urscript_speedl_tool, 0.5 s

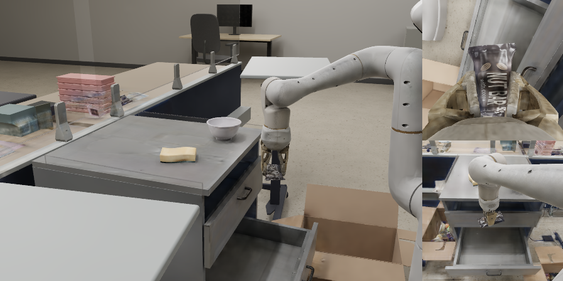R 201 559 1312, -1 100 0, -100 -1 3, 48. Camera 520, 0 32 95, 100 1 0

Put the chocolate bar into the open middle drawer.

speedl(in_tool([-0.042, -0.020, 0.136, 0.00, 0.00, 0.00]), a=5)
rq_move(246)
